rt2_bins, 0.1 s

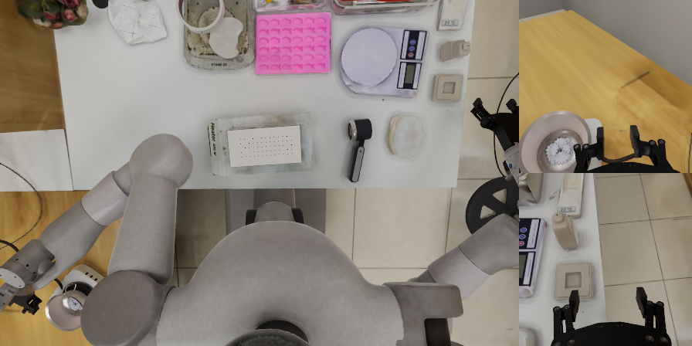R 317 -519 111, 71 -3 -71, -5 -100 0, 70. L -159 653 202, -69 58 -43, 60 79 9, 31. Camera 304 -2 863, -19 5 -98, -2 -100 -5

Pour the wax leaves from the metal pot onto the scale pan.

0 128 128 128 128 128 128 0 118 109 123 132 114 146 144
